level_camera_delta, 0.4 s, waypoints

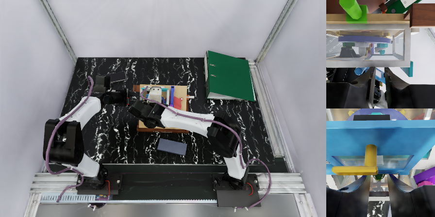R -47 843 476, 4 65 76, 100 -1 -4, 28. L -113 787 523, 73 58 37, 3 -57 82, 16. Camera 968, -1 86 51, 100 1 0

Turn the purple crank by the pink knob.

R511441466493489489499 L500500500500500500501
